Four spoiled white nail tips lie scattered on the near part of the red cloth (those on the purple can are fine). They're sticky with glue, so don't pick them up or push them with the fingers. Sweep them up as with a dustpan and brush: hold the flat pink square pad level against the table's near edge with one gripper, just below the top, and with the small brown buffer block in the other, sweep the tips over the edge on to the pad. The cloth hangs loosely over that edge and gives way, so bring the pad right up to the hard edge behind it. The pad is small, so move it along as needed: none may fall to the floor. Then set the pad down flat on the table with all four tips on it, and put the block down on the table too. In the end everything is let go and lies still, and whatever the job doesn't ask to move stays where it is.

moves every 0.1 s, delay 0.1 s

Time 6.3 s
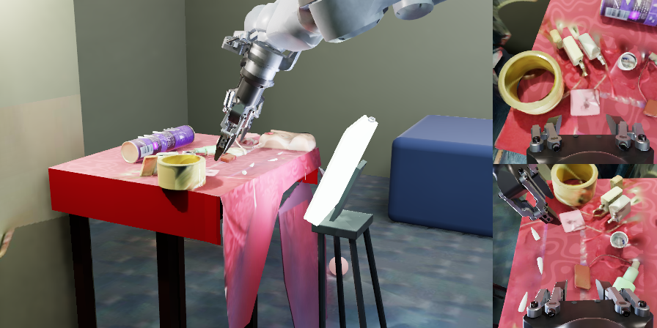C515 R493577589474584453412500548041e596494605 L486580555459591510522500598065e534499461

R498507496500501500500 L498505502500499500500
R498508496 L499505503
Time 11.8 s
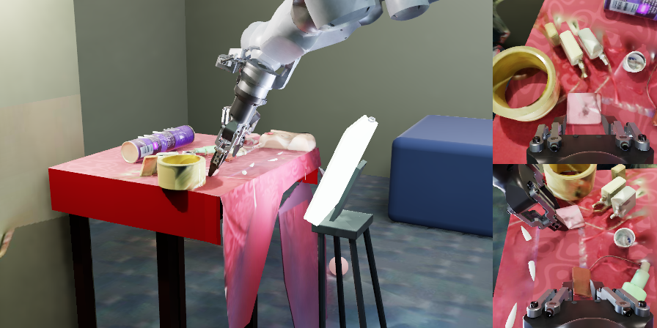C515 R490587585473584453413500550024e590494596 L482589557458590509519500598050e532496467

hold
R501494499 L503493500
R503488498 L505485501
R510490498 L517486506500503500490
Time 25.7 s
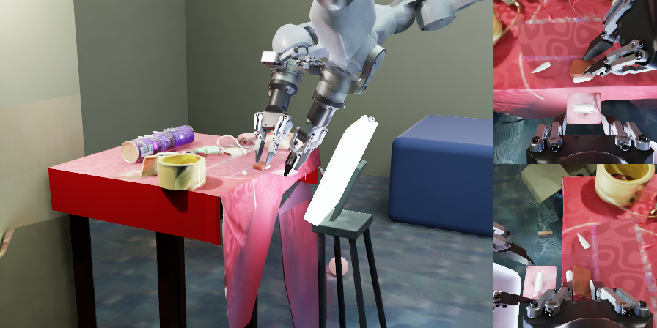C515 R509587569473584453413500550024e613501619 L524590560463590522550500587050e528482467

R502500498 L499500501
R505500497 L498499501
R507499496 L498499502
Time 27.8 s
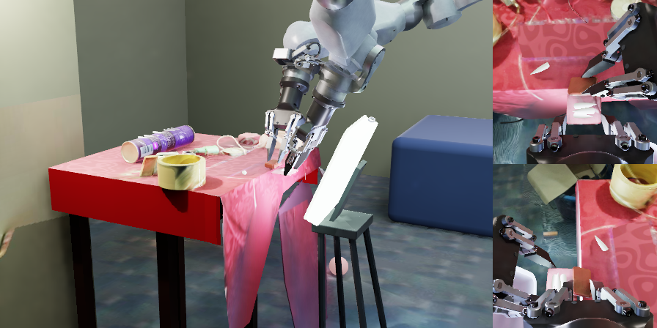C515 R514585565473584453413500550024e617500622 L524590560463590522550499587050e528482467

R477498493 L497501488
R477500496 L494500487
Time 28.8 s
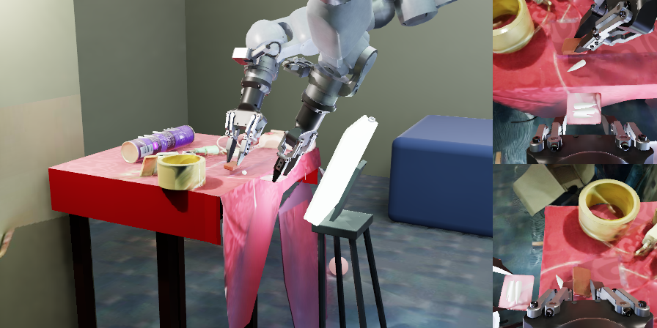C515 R493585559473584453413500550024e598498605 L517590547463590522550499587050e529480453

R506505496 L496501497
R510502495 L498500499
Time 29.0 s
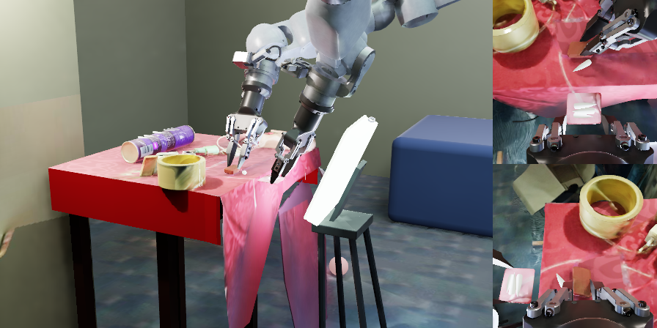C515 R493587558473584453413500550024e598499605 L516590546463590522550499587050e529480451

R511502493 L498500499
R511501492e505499507
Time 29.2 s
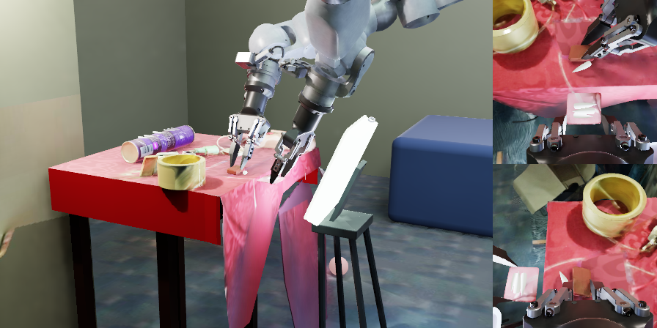C515 R495587558473584454414500550024e600499607 L516590546463590522550499587050e529480451

R508500493e504497506
R508500496 L499500498
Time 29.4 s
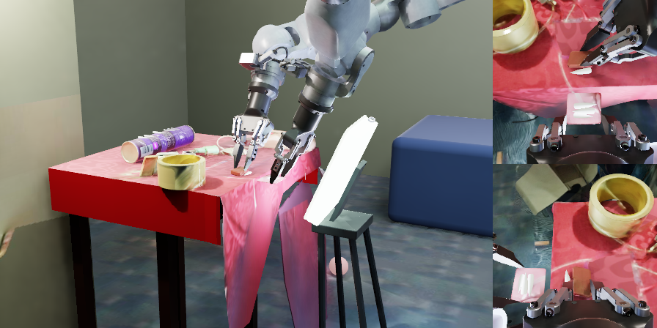C515 R497587556473584453414500550024e601499608 L516590546463590522550499587050e529480451

R507500496 L499500498
R507500495
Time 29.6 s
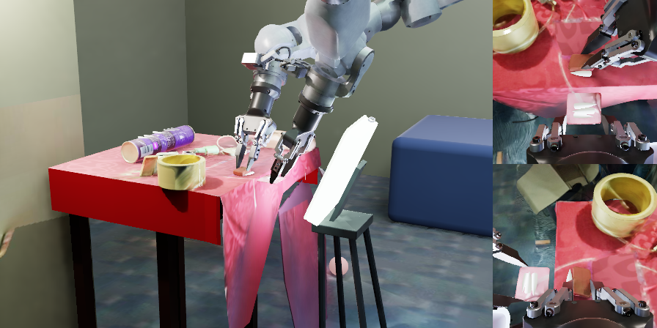C515 R498587556473584453414500550024e602499609 L516590546463590522550499587050e529480451

R507501495
R505501496
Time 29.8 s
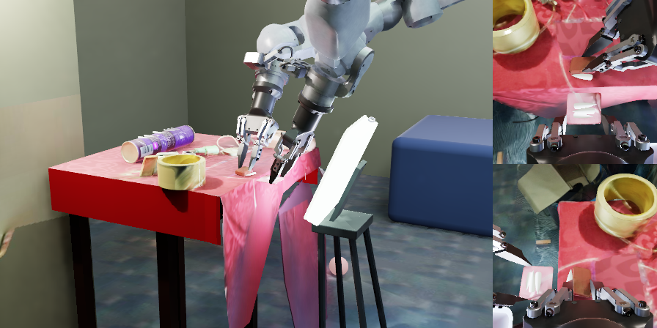C515 R499587555473584454413500550024e602499610 L516590545463590522550499587050e529480451

R502501498
hold
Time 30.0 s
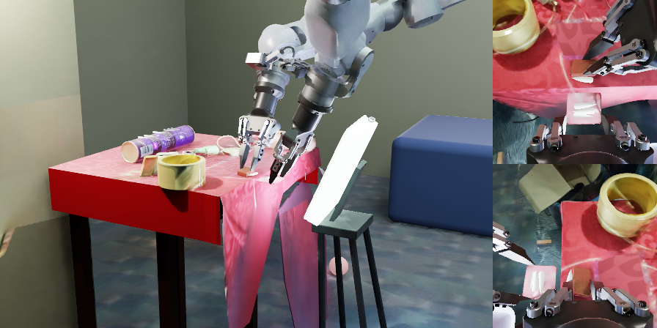C515 R500587555473584453413500550024e603499611 L515590545463590522550499587050e529480451

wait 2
R503501498 L499500501
R505501497 L498501502
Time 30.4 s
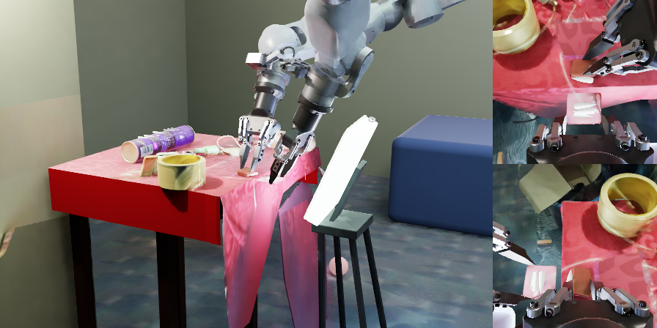C515 R500587555473584453413500550024e603499611 L516590545463590522550500587050e529480451

R506501496 L497501502
R506501495 L497500502
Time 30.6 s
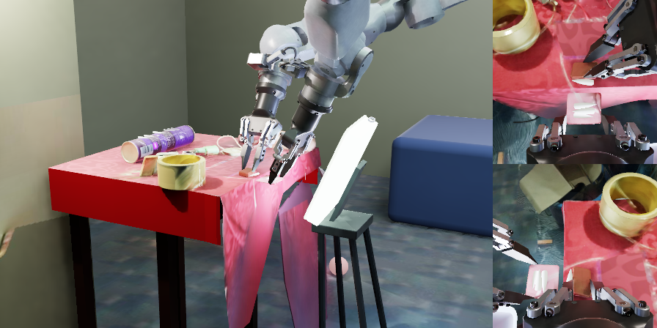C515 R501587554473584453413500550024e604500611 L515590545463590522550500587050e529480451

R508501495 L499500502
R508500495 L499500502
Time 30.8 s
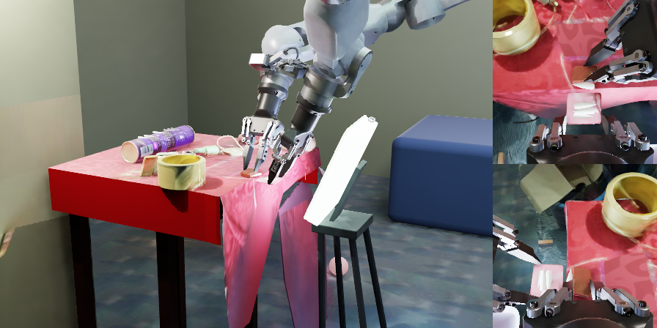C515 R502587554473584453413500550024e605500612 L515590545463590522550500587050e529480451

R507500495
R507501495e501496504
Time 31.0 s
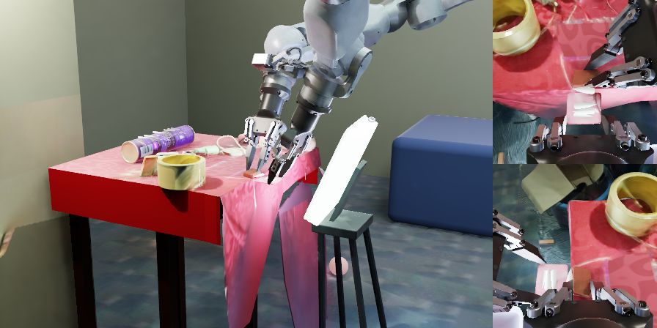C515 R504587553473584453413500550024e606500613 L515590545463590522550500587050e529480451

R507501495e501495505
R508501497
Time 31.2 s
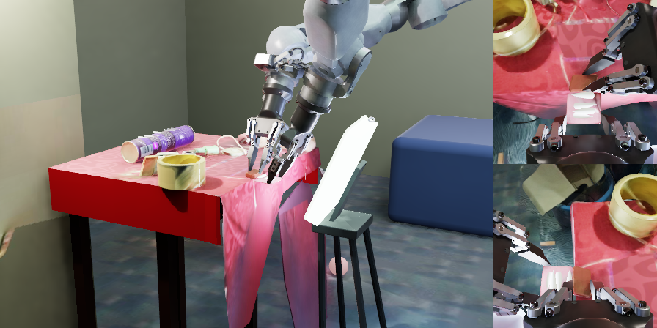C515 R505587552473584453414500550024e606500614 L514590546463590522550500587050e529480451

R506500498
R503500499
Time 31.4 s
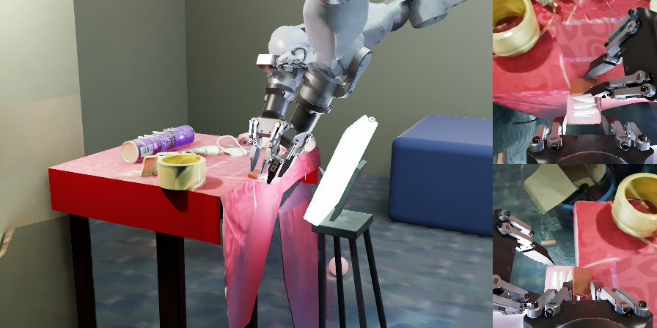C515 R506587551473584453413500550024e607499615 L514590546463590522550500587050e529480451

hold
hold
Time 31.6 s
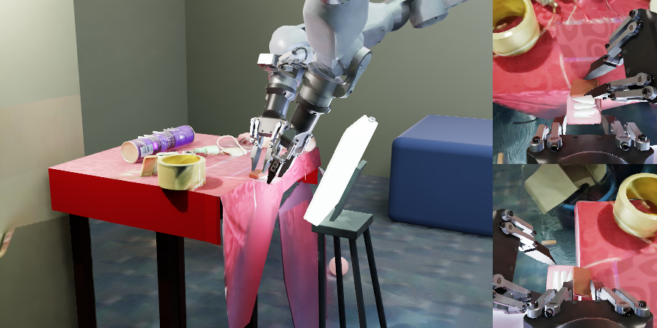C515 R506587551473584453413500550024e607499615 L514590546463590522550500587050e529480451

hold
R497495503 L503500499
R494489505 L505499498
R496490520 L505496497
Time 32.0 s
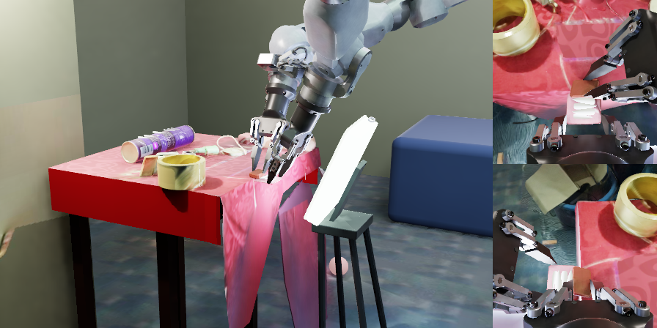C515 R506586551474584453413501550024e607499615 L515590546463590522550499587050e529480451

R502494532 L504494496
R506499541 L500491498
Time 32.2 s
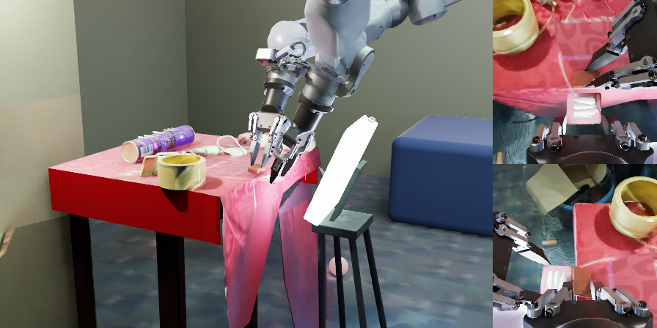C515 R506584555474584453413501549024e607497616 L516589545463590522550499587050e529480451

R507499540 L499489500
R504499524 L498492500
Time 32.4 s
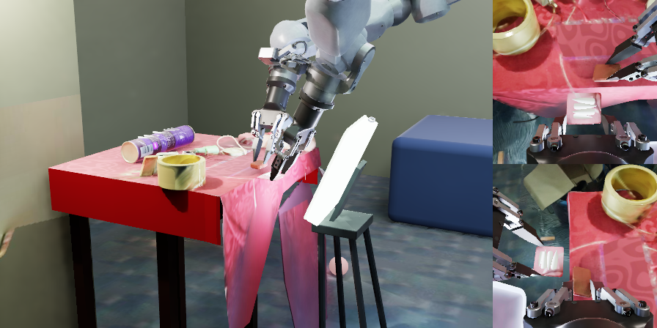C515 R508584563474584453413501550024e610496619 L516587545463590522550499587050e529479451

R504499526 L491497504
R506499529 L483499508
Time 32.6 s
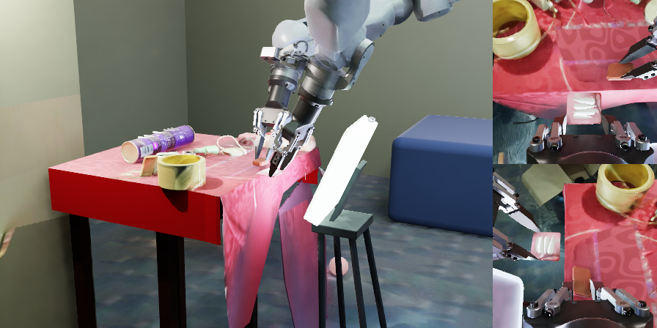C515 R509584567473584453413501550024e612495621 L515586546463590522550499586050e528478451

R504499528 L484498507
R503500525 L484499507
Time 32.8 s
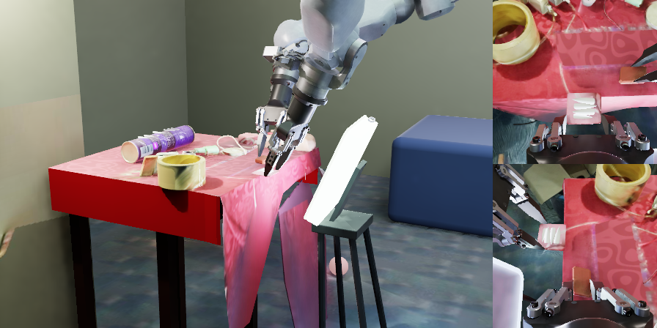C515 R510585573473584453413501550024e613495623 L512586547463590522550499586050e528478452

R504499522 L485501508
R504500526 L484499508e500506506
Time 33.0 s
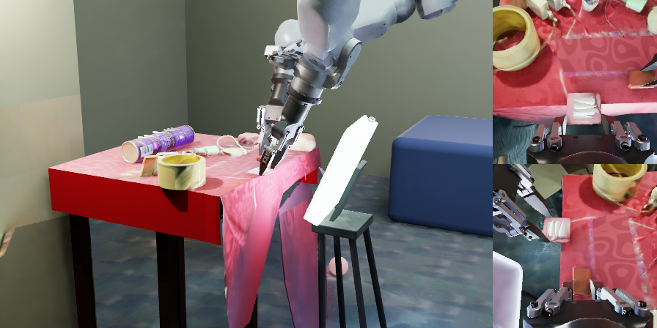C515 R511584576474584452413501550024e614494624 L510586549463590522550499586050e528478453

R501501516 L485499507e501506505
R500502506 L486502506
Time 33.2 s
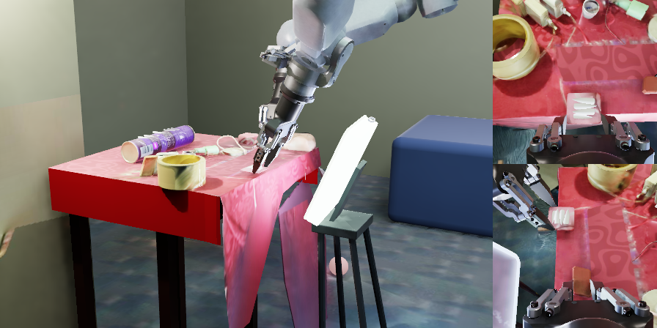C515 R512585581473584453414501550024e616494625 L506586551463590522550499586050e528478454

R500503504 L487502506
R500503503 L490501504
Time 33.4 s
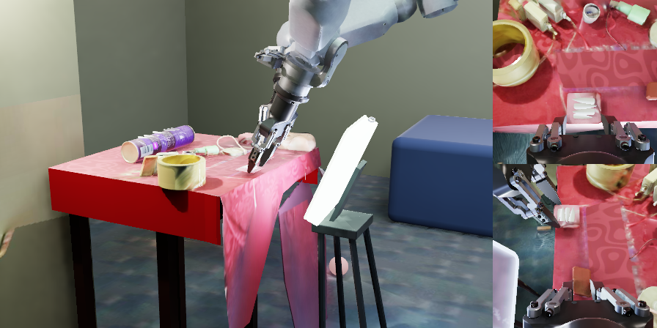C515 R512585582473584453414500550024e616494625 L504586552463590522550499587050e528479455

R500503502 L495501502
R501504501 L496503501
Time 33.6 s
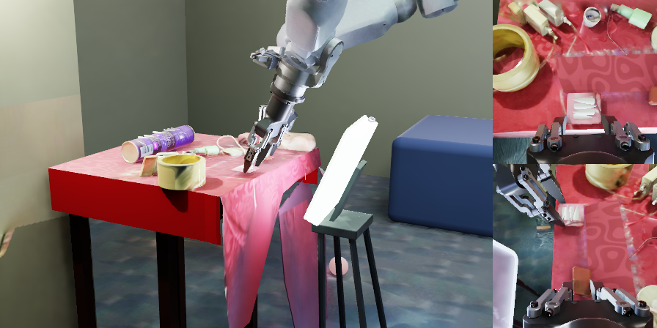C515 R512585582473584453414500550024e616494625 L502586553463590522550499587050e528479456

R501506500 L496505502
R501507501 L497505501
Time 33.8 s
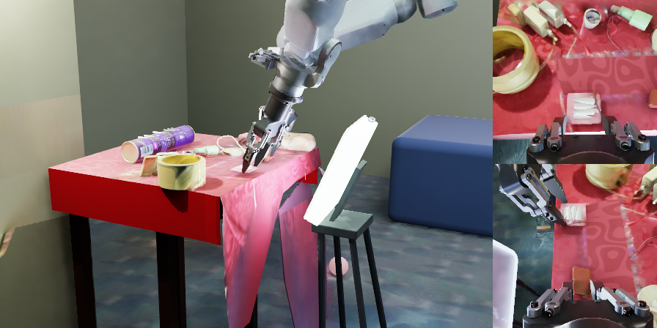C515 R512586582473584453413500550024e616494625 L501586554463590522550499587050e528479456

R500504500 L499506499
R499502501 L500508499
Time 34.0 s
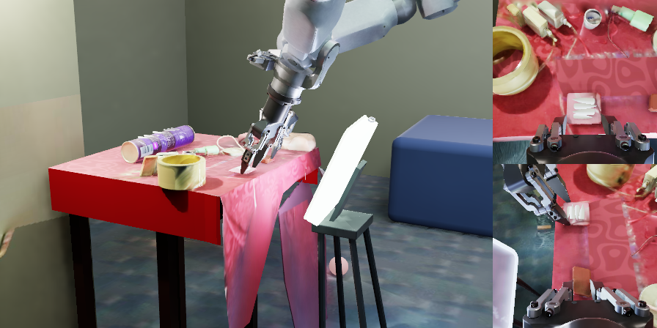C515 R512587582473584453413501550024e616494624 L501587554463590522550499587050e528480457

L500507498
L500505498
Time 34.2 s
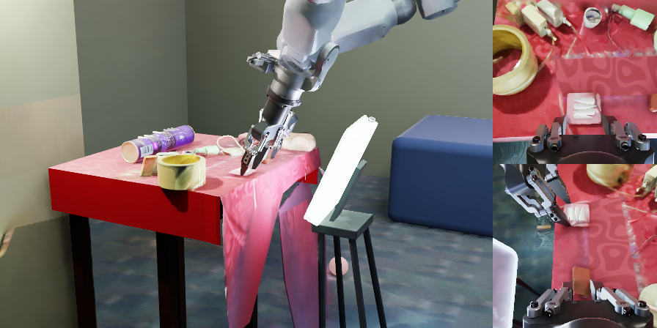C515 R512587582473584453413501550024e615494624 L501588554463590522550499587050e528480457

L500502498
L501502498
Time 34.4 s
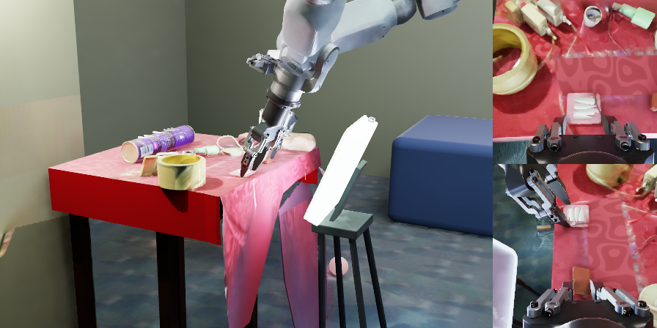C515 R512587582473584453413500550024e615494624 L501589554463590522550499587050e528480457

L501501499
L501502499
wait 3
R500500500500499500517 L500500499499499500517
R500500500500499500517 L500500499499499500517
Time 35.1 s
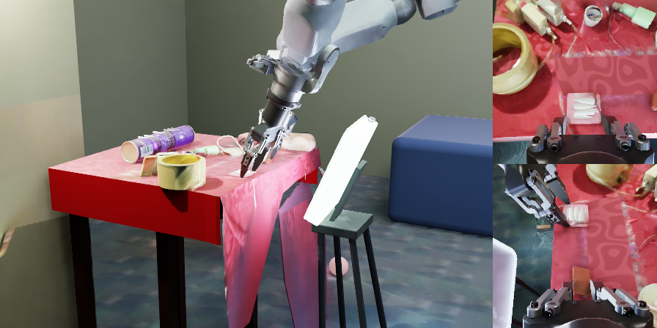C515 R512587583473584453413500550024e615495624 L501589554462590522550500587050e528481458

R500500500500500500514 L501500500500500499514
R500499500500500500505
